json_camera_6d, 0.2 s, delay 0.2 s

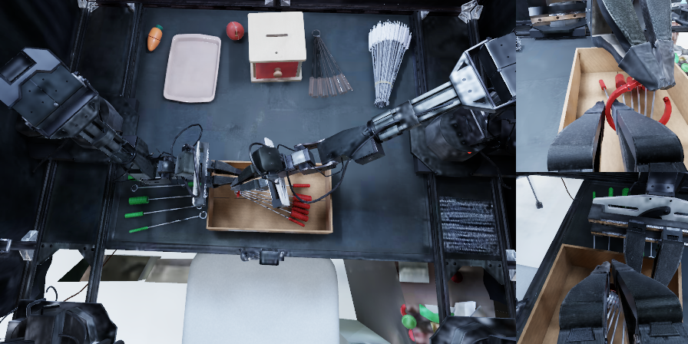R -51 33 710, -89 30 34, -22 -94 26, 0. L -42 12 758, 100 6 8, -4 97 -25, 5. Camera 831, -1 -25 -97
{"right": {"position": [-0.051, 0.033, 0.710], "rotation": [-0.400, -0.156, -0.903, -0.218, -0.941, 0.259], "gripper": 0.000}, "left": {"position": [-0.042, 0.012, 0.758], "rotation": [0.088, -0.251, -0.964, -0.041, 0.966, -0.255], "gripper": 0.005}}

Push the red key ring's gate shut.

{"right": {"position": [-0.050, 0.045, 0.724], "rotation": [-0.401, -0.137, -0.906, -0.236, -0.940, 0.247], "gripper": 0.000}, "left": {"position": [-0.042, 0.012, 0.758], "rotation": [0.089, -0.251, -0.964, -0.038, 0.966, -0.255], "gripper": 0.000}}
